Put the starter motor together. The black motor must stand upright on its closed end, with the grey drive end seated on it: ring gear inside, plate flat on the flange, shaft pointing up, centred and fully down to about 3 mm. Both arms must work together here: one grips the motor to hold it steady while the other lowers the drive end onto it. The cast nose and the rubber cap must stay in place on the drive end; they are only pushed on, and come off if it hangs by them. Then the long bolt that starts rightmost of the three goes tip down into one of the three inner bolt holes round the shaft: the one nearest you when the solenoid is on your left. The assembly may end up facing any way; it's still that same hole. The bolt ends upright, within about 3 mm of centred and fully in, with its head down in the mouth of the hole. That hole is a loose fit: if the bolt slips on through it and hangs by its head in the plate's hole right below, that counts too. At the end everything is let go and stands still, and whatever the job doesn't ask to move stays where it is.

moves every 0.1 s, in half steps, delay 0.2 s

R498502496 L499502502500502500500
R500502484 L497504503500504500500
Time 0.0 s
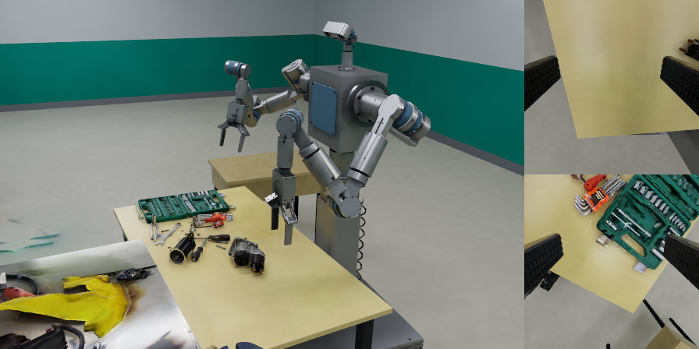C520 R461672793480597490416488553092e485646845 L512681595497600501464498593093e562651594

R494512457497494503500e491494498 L484514513499520504500
R487520430496492505500e488496490 L472524521499534507500e524498473
R481528407496490507500 L463532529500542510494e529498467
R475536389495488509500 L458536533500550513494
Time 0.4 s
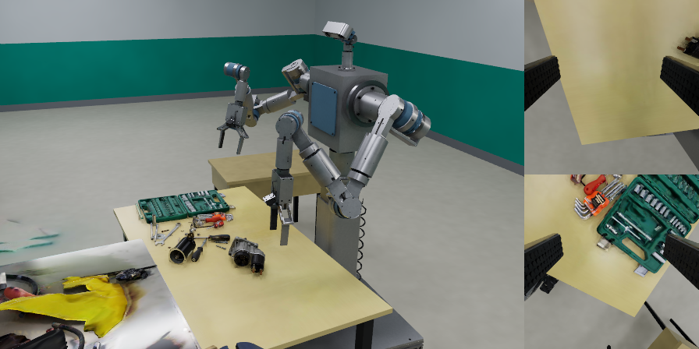C520 R460675787479597489416487552092e484647843 L508684598493600501478497598093e564652593

R476538382494488508500 L460538537498552512492
R476538382494488508500 L464538538497552510500
R477538380495488509500 L469534541497552510494
R477536380495488509500 L474532544498550509500
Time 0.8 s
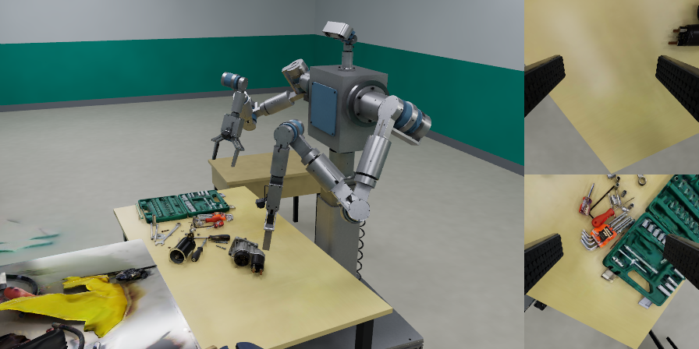C520 R454682768474595485414484549092e483649835 L500690605486599504514498599085e568652588

R475536379494488508495 L479532545498552509494
R477536380494488508495e510522428 L480532546495552509500
R478536379495488509494e514522426 L488530550496552507494
R481536378494490508500 L492526553495552506500
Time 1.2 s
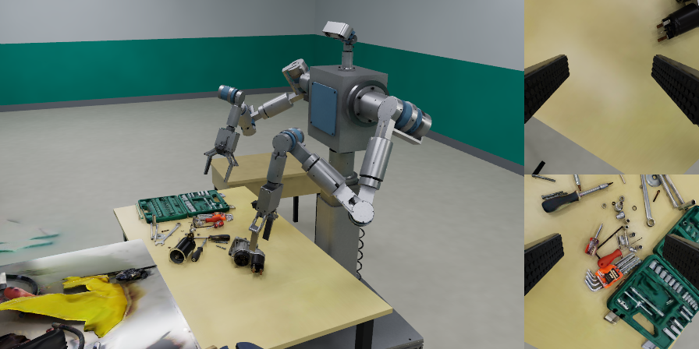C520 R445691741468592479412479543088e483653822 L494698617480598509556504583078e571653587

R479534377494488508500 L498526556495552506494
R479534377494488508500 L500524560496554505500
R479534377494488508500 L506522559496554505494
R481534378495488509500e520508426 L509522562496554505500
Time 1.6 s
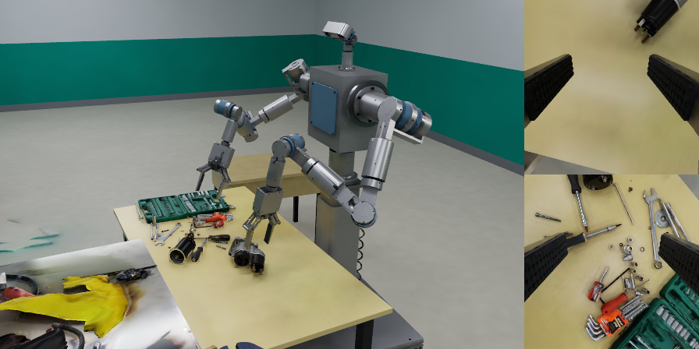C520 R440700721465590475411476540086e485656810 L493703627479597513582510557072e572653586

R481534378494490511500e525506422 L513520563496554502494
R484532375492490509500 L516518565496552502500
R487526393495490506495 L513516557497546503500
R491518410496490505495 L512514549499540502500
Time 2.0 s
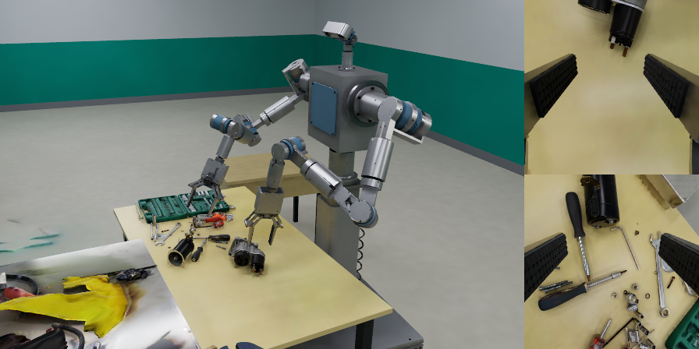C520 R433708698460587470411471535086e487656796 L496707641483597518597514518065e570653587

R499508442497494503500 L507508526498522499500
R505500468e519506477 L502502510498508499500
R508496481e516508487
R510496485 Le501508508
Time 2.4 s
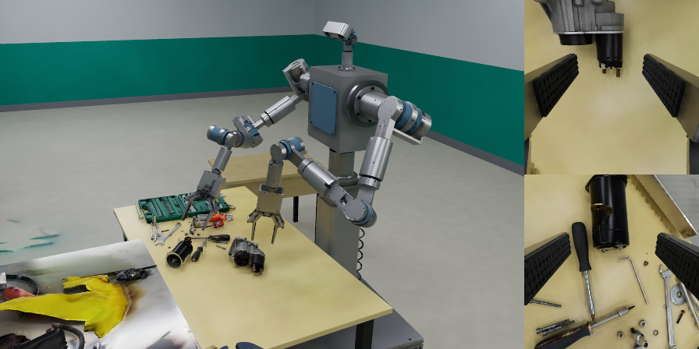C520 R430713685459585467411469532081e489655787 L498710649486597521599515494064e567652589

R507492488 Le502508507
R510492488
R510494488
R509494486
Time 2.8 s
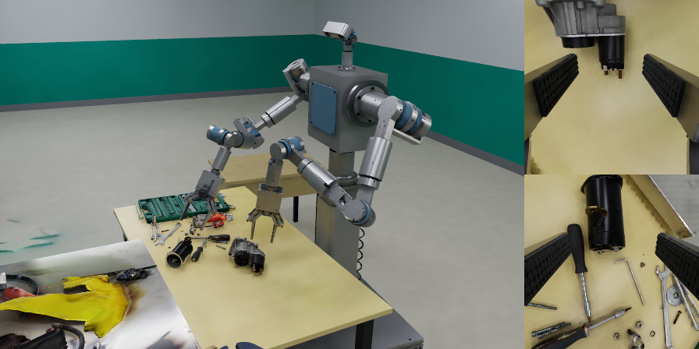C520 R429713685458585468411468533081e491655785 L497709650486597521599516493064e567653590

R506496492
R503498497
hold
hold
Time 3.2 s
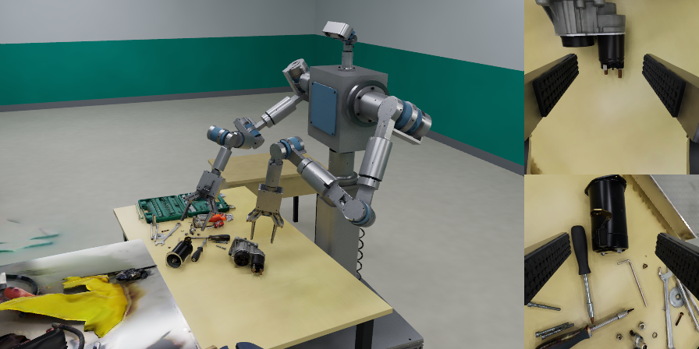C520 R430713684459585467411469532081e491655785 L497709650486597521599516493064e567653590

hold
R501502496499498502500 L500504500
R498504493 L502506501
R487520479494496501500 L499522507501498506500
R481534464493492502500 L498536512501496511500
R475544451490490502500 L500554516502494517500
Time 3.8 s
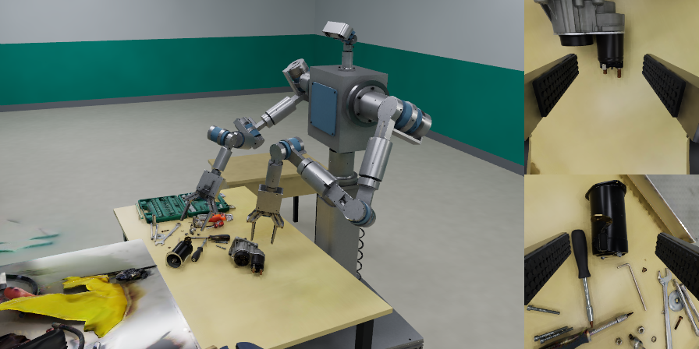C520 R429714681458583464410468531081e491655784 L497711650485597520598517494064e570655590

R470552442490490502500e518502471 L500566518500492518500e577554522
R474548447490492502500e519498467 L502562517501494514495e568550530
R480538452490492502500 L503550515501496511495
R487522471494494501500 L502530510502498507500
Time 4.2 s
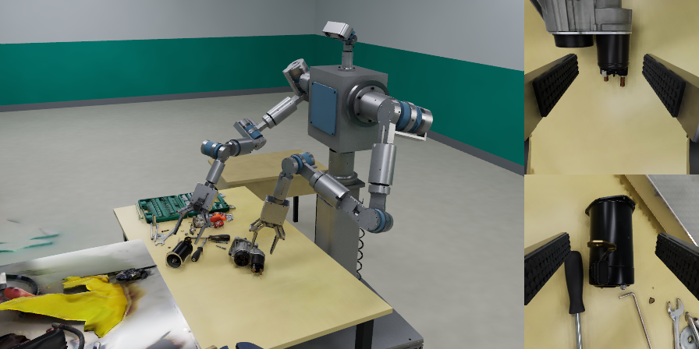C520 R424723671460581457409468526081e493655781 L497722653474594520596527499064e580662592

R496510486 L502512504
R498502493 Le510510513
Le506510515
hold
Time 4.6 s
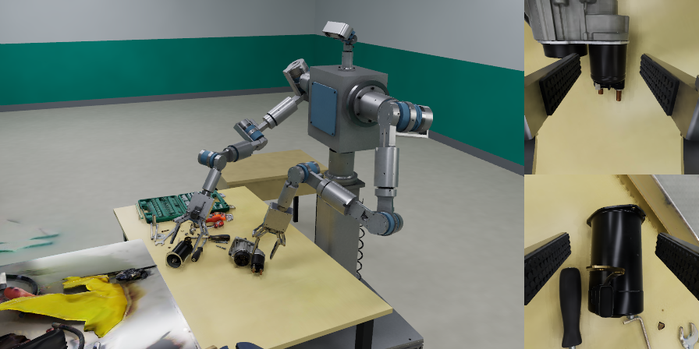C520 R422728667461579453408469524081e494655778 L497727655469593521595532500060e586666595

hold
hold
R497504500 L497506503501498506500
R494508498 L496512505500498510500
R486518491500502500491 L496522507499496523500
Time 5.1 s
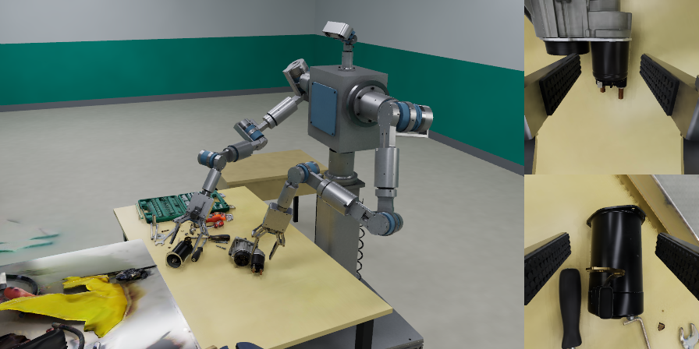C520 R422728666461579453408469524081e494654777 L497727655468592521595533500060e589667596

R480526486500502500491 L494530508502494533500e612530525
R483528483499502502492 L501530508502494535500e628526530
R484528482 L501522506502492535500
R490520484 L502518504502494535495
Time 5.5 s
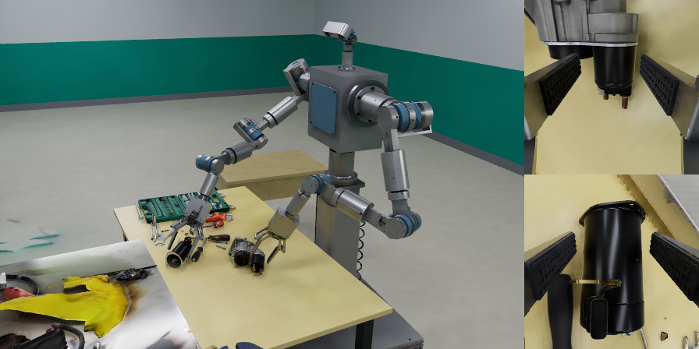C520 R419733665460579453408469525072e495652773 L495731656451585520587550504060e604671599

R493510486 L502514504502494535495
R496506492 L505510504501496524500
R498504496 L504506501500496516500
R500500497500500500460 L501502498499498507500
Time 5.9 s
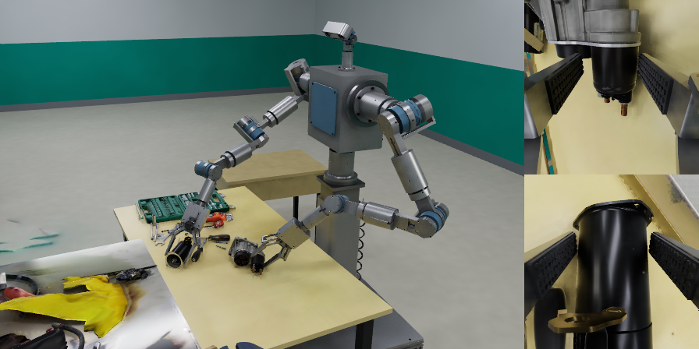C520 R417737662460579453409468525071e496649768 L495734657430569518571569508055e627672606

R501500498500500500460 Le501498496
R500500500500500500460 Le495498491
R500500500500500500460
R500500500500500500460
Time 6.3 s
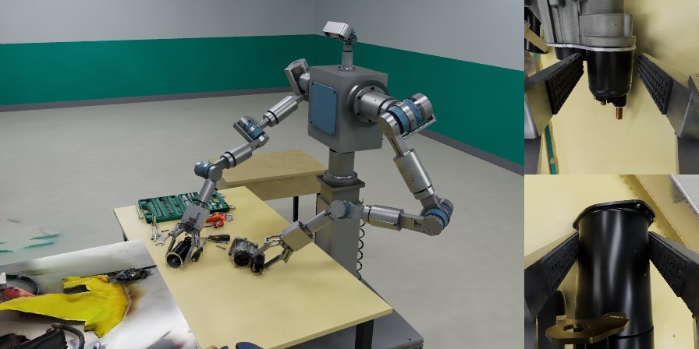C520 R417737662460579453409468525063e496648767 L495734658427566518568573510055e632672609

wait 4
L497500503
L495502503
L493504505503500500500
L492504506
L493506505500502500494
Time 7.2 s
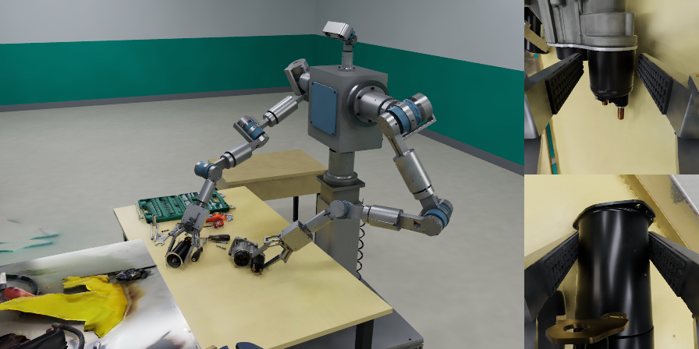C520 R417737662460579453409468525063e496648767 L494735657427566518568573509055e632672608

L495504503500502500494e486500489
L496504502
L496504502
L499502502500500500460
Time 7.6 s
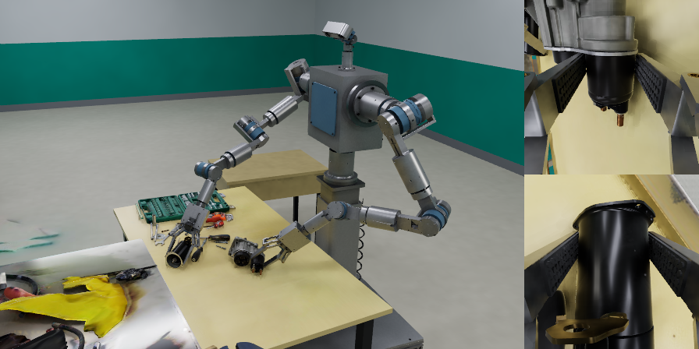C520 R417737662460579453409468525063e496648767 L493736659427566519568573510049e630672608

L500500500500500500460
L500500500500500500460
L500500500500500500460
L500500500500500500460
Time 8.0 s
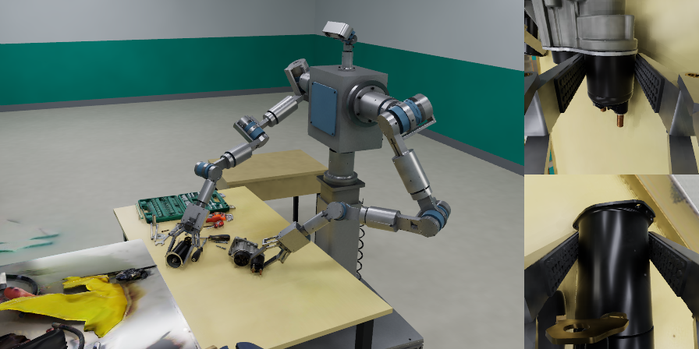C520 R417737662460579453409468525063e496648767 L493736659427566519568573509048e629672607

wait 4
R500498500 L498498499
R502496501 L498496499
R501486506498498499490 L491482498
R502474507497494497490 L484472494500504500490
R503456513494492498490 L479460493502508501490e464486447
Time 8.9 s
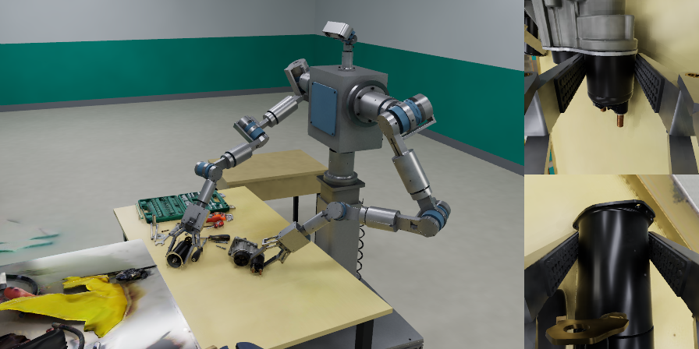C520 R418737662461579453408469525063e495649769 L493736659427566519568572509048e628672606

R504442517491492495490 L476452491500510503490
R505436522489488494490 L479452493504518508490
R505430525488486495490 L487458494505526512490
R511432530485484493490 L493460496509532518490
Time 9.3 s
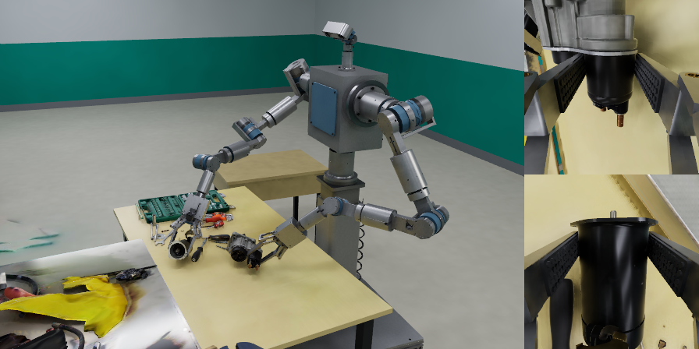C520 R420728664467578447406474520063e493653777 L490730657429566524569572505048e622668596

R517434532482480490490e497522557 L498466493510534519490
R526440537477478487490e503524559 L503464500514534517490
R534444541475476487490 L507466498519532515490
R549462553473476486490 L509464502527526512490
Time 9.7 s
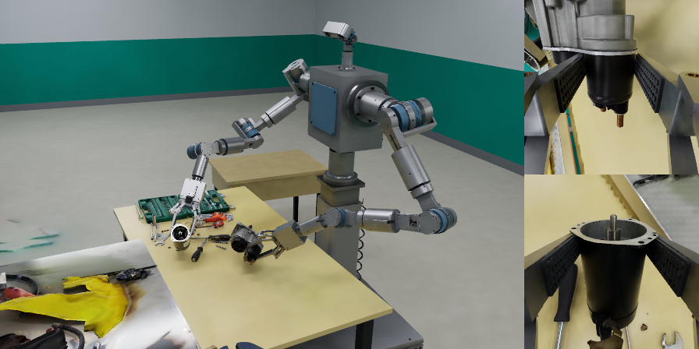C520 R422715672479573435402481510063e490657790 L490723657430556545560580495048e618655577

R562474564474474484490 L513464503532522508490
R575488569474474484490 L517464504535520505490
R577490573473474486490 L517464504536520504490
R581494572474474484490 L519468508534520497490e466498500
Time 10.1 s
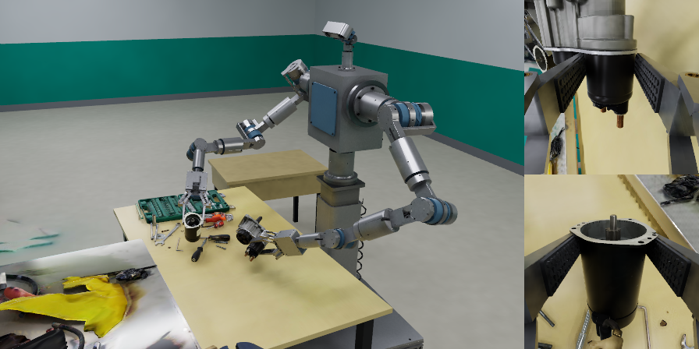C520 R436708685503559419401492490063e493662805 L494717657438538569554584503048e607640564

R582494570474474484490 L520470511531518487490e474510510
R585494554479478485490 L523474513530516483490
R590496538482482488490 L523476516531516479490
R598498519485484490490 L523478516529516477490
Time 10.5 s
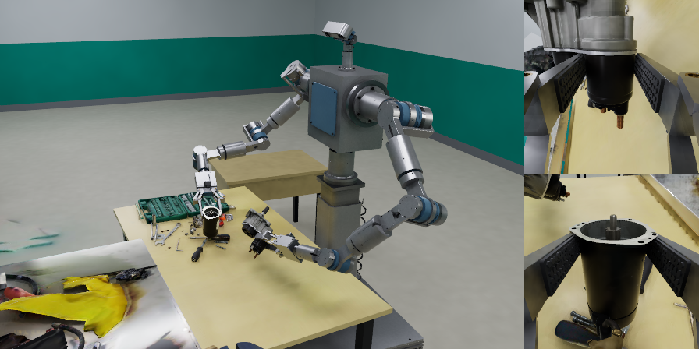C520 R452708697522545413403498474063e499666814 L498713659449526582562578514048e600639563

R600500507486486491490 L521476515529516477490
R602500501487486494490 L524478515527514476490
R602500501488486493490 L524480515526514475490
R598502500488488493490 L526484516523512472490
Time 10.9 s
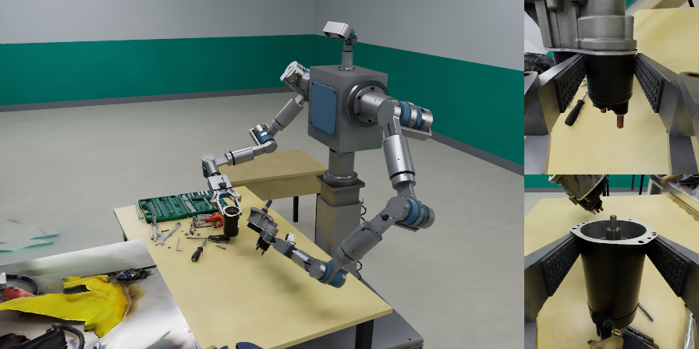C520 R472708701535534413407501463063e507671818 L503710661462515591577560522048e593642566

R592502501489490494490 L524486518521510471490e491524521
R582504500494494495490 L524488518520510470490e493524521
R571506502495496496490 L524490518518510468490
R557508500 L526488516518510468490
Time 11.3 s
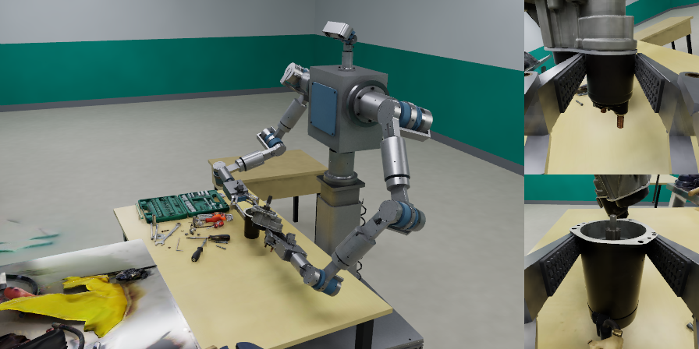C520 R492710701543526414410502456063e517675819 L509708664472508596590536524048e589646570

R546506501497498497490 L526488516518510468490
R527502502 L521490515517508473490e502530525
R513498500 L518490512515506479490e510532526
R504494498 L512492510510504488490
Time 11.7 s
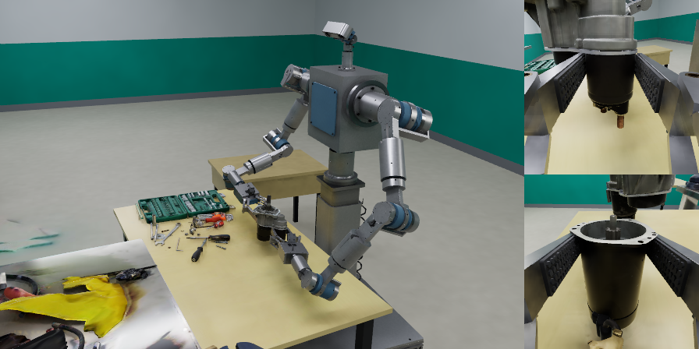C520 R503712701545524414411502454063e525677822 L514707668480502598598508520048e586649574

R501494498 L505494504505502497490
R500494500 L500494500
R501494498 L499492502e511508506
R501496498 L499492502e511508506
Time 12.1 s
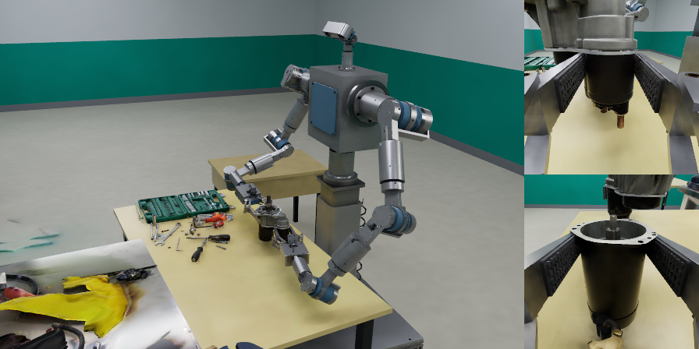C520 R504712701545524414411502454063e526677822 L517707669482498598598499518048e587653577

L499494502
hold
hold
hold
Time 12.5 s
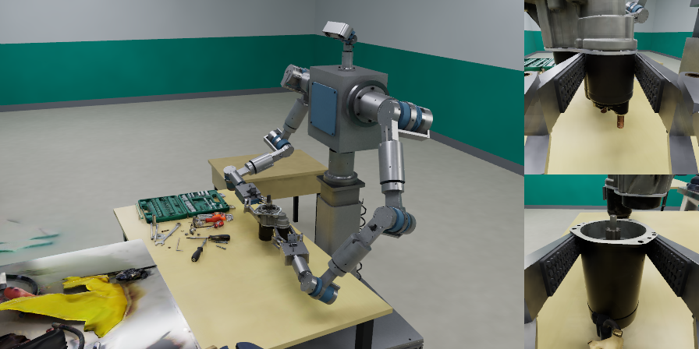C520 R504712701545523414411502454063e526677822 L517706669482498598598499518048e588653578

hold
hold
hold
R500506500497502500490
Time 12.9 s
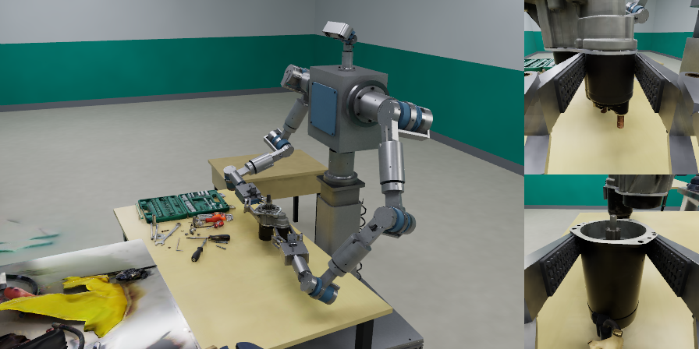C520 R504711701545523414411502454063e526677822 L516706669482498598598499518048e588653578

R500510500496504499490
R498520499493508496490
R498528499488512495490 Le518518512
R501526498494508495490 L500500503e523522516
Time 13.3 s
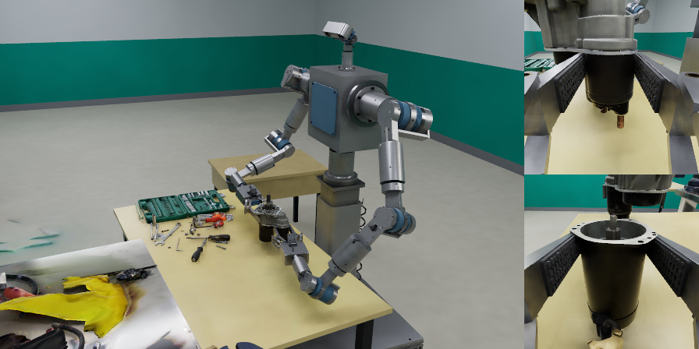C520 R504713701543521412410501456063e527677822 L516706669482498598598499518048e588654578

R503518500 L504502508
R500514500 L507500532
R500514500 L509500552503498500490
R500510500 L514500571504498501490e535538536
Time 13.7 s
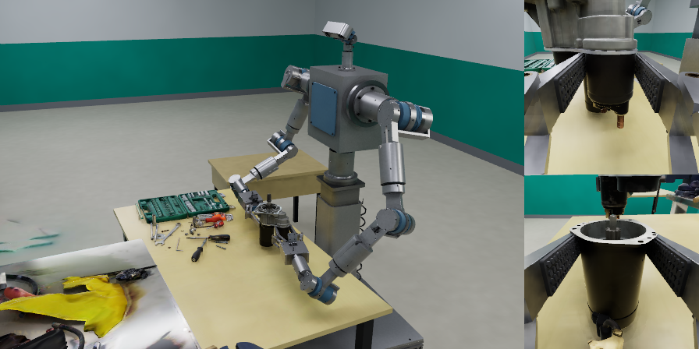C520 R504718701540516410408502460063e530678821 L517706671482497598598499518048e591656580

R500510500 L514502581504498501490e536544545
R500508500 L507504573
R502504501 L499508558503498500490
R502504501 L490506538
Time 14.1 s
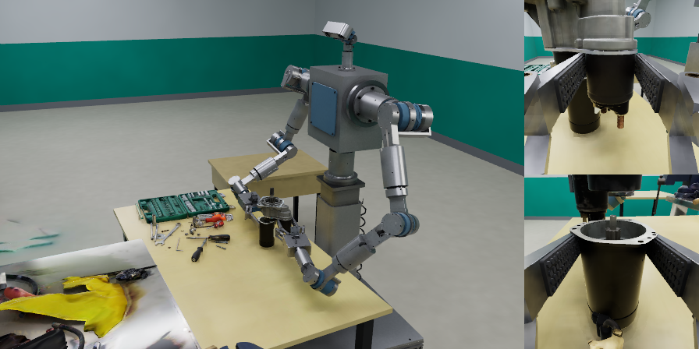C520 R504718701540515410409501459063e530678820 L520705686481494598598500519048e595662585

R502506501 L485506524
R500506500 L488506511
L492504504
L494504498
